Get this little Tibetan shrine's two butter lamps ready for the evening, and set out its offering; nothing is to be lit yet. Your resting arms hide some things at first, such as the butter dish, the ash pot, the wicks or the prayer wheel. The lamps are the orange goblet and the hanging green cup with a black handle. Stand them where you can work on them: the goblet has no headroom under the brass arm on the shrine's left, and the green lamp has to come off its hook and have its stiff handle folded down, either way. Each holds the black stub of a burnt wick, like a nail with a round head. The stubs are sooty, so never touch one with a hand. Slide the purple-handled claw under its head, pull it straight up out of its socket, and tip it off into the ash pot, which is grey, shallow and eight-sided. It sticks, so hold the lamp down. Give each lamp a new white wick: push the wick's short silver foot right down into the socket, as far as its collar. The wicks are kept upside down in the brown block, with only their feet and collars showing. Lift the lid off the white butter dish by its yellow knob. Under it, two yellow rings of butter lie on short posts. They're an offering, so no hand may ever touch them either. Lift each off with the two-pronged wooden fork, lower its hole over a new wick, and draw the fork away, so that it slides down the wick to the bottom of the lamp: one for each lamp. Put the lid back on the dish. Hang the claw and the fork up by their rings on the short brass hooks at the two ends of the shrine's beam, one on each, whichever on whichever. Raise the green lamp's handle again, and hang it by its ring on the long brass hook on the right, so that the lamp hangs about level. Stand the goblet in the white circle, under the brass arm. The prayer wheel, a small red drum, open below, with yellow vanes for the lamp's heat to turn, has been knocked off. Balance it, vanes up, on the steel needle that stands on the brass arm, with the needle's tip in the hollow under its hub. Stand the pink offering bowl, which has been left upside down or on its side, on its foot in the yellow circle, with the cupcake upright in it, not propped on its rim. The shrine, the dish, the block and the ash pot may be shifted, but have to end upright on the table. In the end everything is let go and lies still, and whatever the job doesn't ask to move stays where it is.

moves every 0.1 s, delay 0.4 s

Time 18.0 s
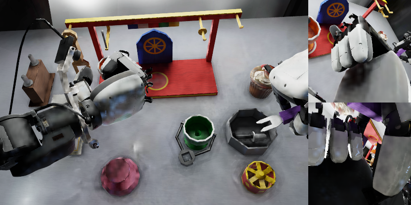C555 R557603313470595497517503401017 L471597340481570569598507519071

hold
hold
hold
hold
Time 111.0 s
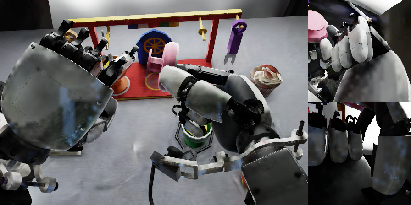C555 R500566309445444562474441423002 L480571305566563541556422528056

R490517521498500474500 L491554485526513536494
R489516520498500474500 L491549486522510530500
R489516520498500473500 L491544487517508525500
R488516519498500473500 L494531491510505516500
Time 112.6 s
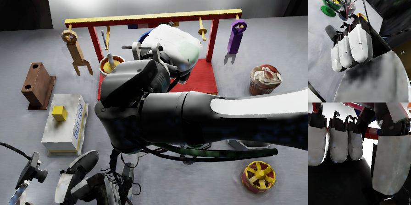C555 R492600340451564559437521425002 L474606292526562574595499468049

hold
hold
hold
hold
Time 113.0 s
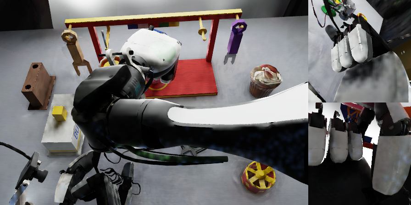C555 R487604340454569557440524423002 L474606293526562574595499468049

R501506500
R500511500
R500513500
R500514498499500499500
R498511498
R498508498
R498504499500500500526
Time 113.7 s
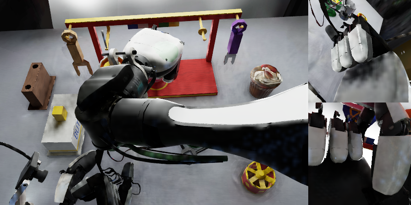C555 R489605342455568558439525425002 L474606293526562574595499468049

R498503499500500500526
R498502499500500500519
R498502498500499500513
R499501498500499500509
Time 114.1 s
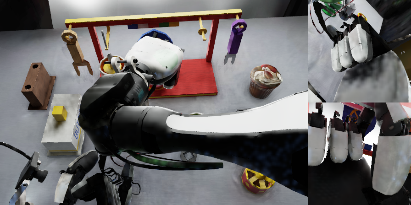C555 R489609341456569558439525425003 L474606293526562574595499468049

R499502499500500500507
R500502499499500500506
R500501499499500500505
R500500499500500500505
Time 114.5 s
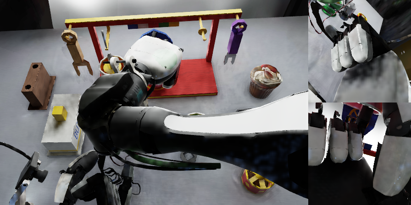C555 R488609342456568558439525425018 L474606293526562574595499468049

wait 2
R500491500
R500482499
R504480495
R510480494
R531481486499500501510
R548480479498499501510
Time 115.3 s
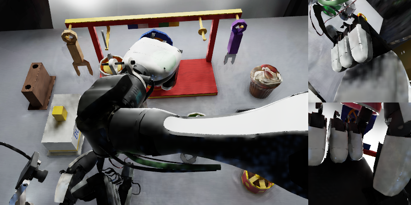C555 R488608340456569557440524424019 L474606293526562574595499468049

R567481481497500501523
R578483485498501501522
R584488488498501502532
R585492490497500501526
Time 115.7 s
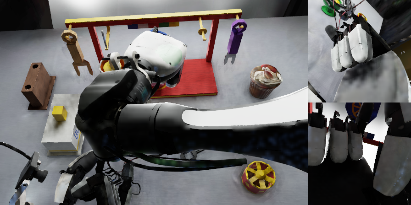C555 R493600333452569555442522422023 L474606293526562574595499468049

R585495493496500501534
R585496496497501501527
R585499502497501501527
R585503506497501500520
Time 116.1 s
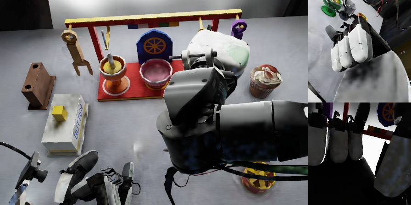C555 R519596327449569551443517420048 L474606293526562574595499468049

R571506515498501499514
R559508521499501498509
R533509522500501499506
R512511518500500499505
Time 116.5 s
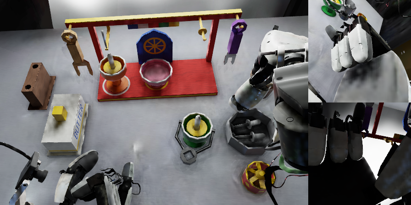C555 R546597326445570546444510418075 L474606293526562574595499468049

R500508510500500500505
R495505503
R497502500
hold
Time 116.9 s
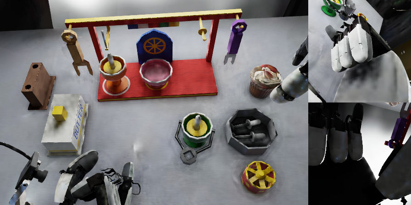C555 R562600334447571547442511419079 L474606293526562574595499468049

hold
hold
R495506505
R490513509
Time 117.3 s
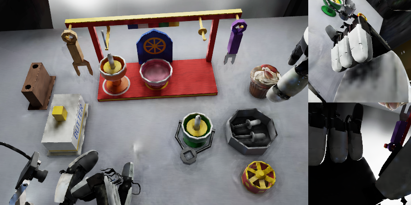C555 R561601334446571546443510418080 L474606293526562574595499468049

R485517511
R483519510
R486515508
R490511506
R494505503499499500462
R498502502500499500462
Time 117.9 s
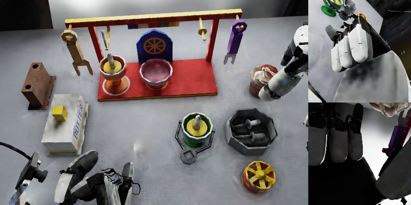C555 R558605338447571547443510419080 L474606293526562574595499468049

R500500501500500500473
R500500501500500500483
R500500500500500500483
R500500500500500500483
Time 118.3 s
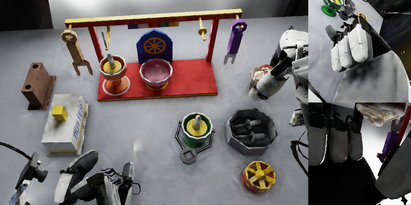C555 R554609340446571546443510418069 L474606293526562574595499468049

R500492500
R500484500
R498477498
R499473497
R493474489
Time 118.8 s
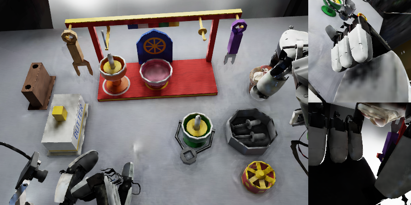C555 R554609340446571545444510418065 L474606293526562574595499468049

R487477482501501502490
R467479475500500503490
R450480470499499503490
R435484475499498504490
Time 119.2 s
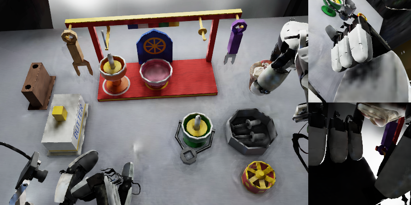C555 R553601337446572545444510418065 L474606293526562574595499468049

R424490480499496505490
R422494491499496505490
R423496498499496504490
R439496506500497503490
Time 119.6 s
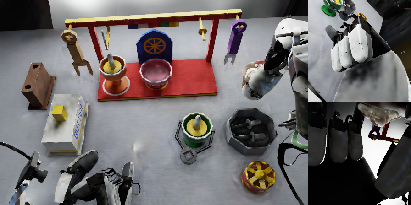C555 R542594329446571546442508419065 L474606293526562574595499468049

R454495509
R475497506
R491498503
hold
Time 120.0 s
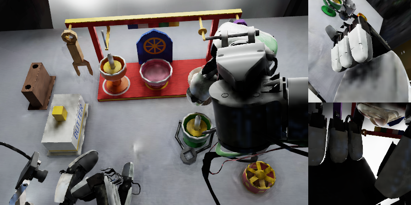C555 R513592327440568542446504416065 L474606293526562574595499468049

hold
hold
R501499501
hold
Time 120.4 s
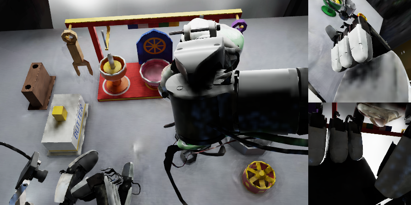C555 R507592328439568541446504416065 L474606293526562574595499468049

R491499509500505499490
R481500516500510498490
R472501522501512497490
R466503521501512497490
R470505521501511497490
R474507521501510497490
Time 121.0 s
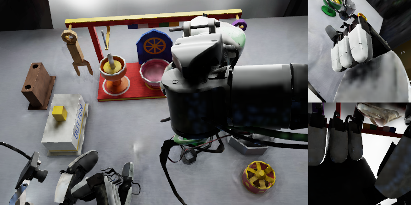C555 R508592331444569545441504419065 L474606293526562574595499468049

R480506519501506499490
R485506516
R491508510
R495511506
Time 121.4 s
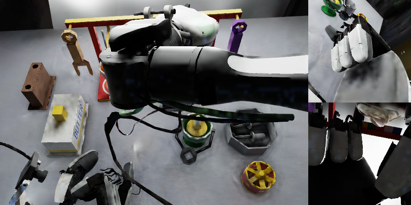C555 R500593341455571555429509430065 L474606293526562574595499468049

R498512502
R500512501
R498510499
R498508499
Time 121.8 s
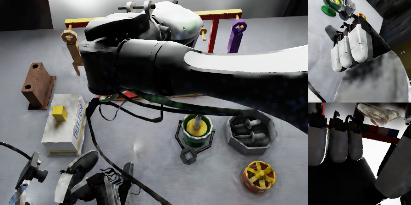C555 R495595347457570557426509433065 L474606293526562574595499468049

R498506499500499500518
R498504500500499500518
R499502500500500500514
R499502499500500500508
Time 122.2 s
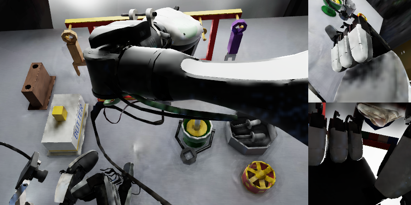C555 R496599347458571557426509433065 L474606293526562574595499468049

R499502499500500500506
R499502499500500500505
R499501499499500500505
hold
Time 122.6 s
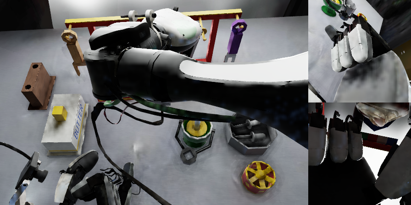C555 R495599347458571557426509433071 L474606293526562574595499468049

hold
hold
hold
R506492492 L517498497
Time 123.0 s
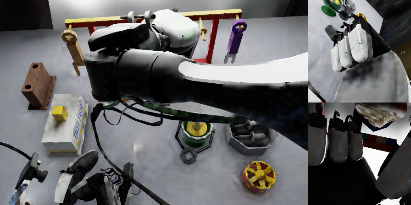C555 R495600347458571557426509433073 L474606293526562574595499468049

R511484485 L535495494
R515479480502495500500 L557491489
R520478481504491500500 L570489486499500497500
R521483483505488501500 L567494490499501497500
R519488486505486501500 L561499495498502497500
R520492484506483500500 L541506505
R521494481507482500500 L526508510
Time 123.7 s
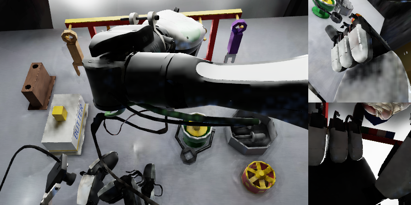C555 R496595340454570555430510429073 L486605291523561576595502469049

R533494468512472496500 L512507508
R544494458516463491500 L504503504
R557502452514460482496
R565507453513460475500
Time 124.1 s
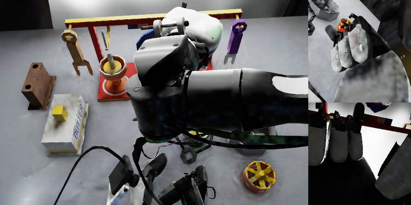C555 R501589333440564548449516415073 L507605291527562574595498467049

R567510459511462469500
R568514464510465463500
R566515469507467461500
R565516471506469459500
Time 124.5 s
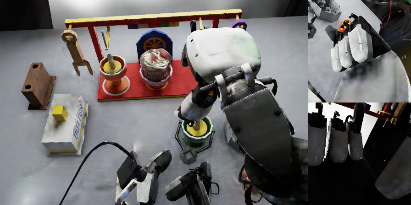C555 R511587318429564529497538407073 L507606292526562574595499468049

R564515478505474461500
R560514482503478463500
R549509490502485471500
R538504496502491479500
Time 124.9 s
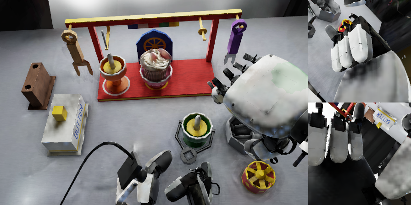C555 R531593303455589507559535427073 L507606292526562574595499468049

R521501499501496490500
R509499500500499497500
R504499501
R502499501
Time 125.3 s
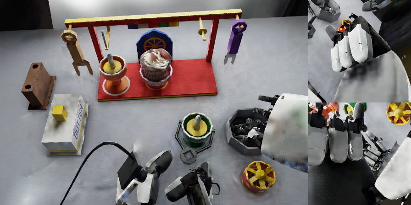C555 R551598297499600504587503450073 L507606292526562574595499468049

R502499501
hold
hold
hold
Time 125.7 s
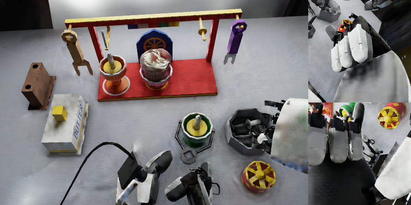C555 R553598296501600503587501451073 L507606292526562574595499468049

hold
hold
L503507508
L506513516
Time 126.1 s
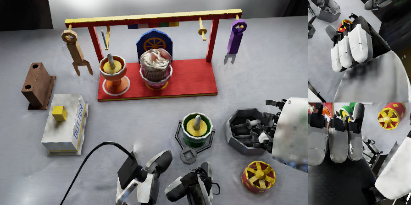C555 R553598296501600503587500451073 L507606292526562574595499468049

L505513517
L504510513
L503505506501499500462
L502502503501499500462
L501501500500500500475
L500500500500500500486
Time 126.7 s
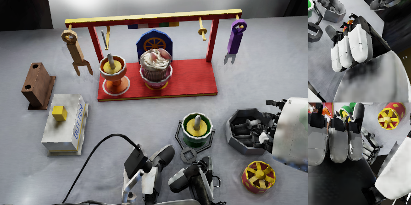C555 R553598296501600503587500451073 L509611297526562574595499468049

L499500501500500500486
L499500501500500500486
L499497501492500503490
L499493500483500505490
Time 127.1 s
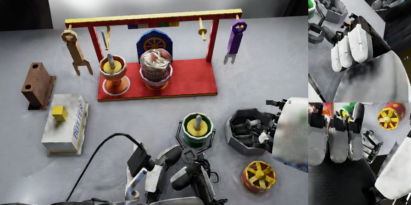C555 R553598296501600503587500451073 L509611298526561575595499468027

L499489500479500507490
L498486502479500508490
L497485504479500509490
L497483506480499509490
L497483509481499509490
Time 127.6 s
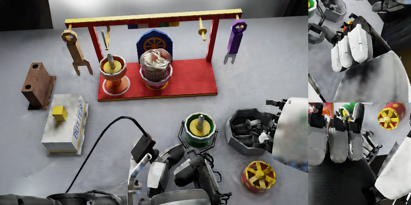C555 R553598296501600503587500451073 L510610298524573564595497467027

L498483510481499508490
L500483513482498507490
L501483514482498506490
L502483516481499506490
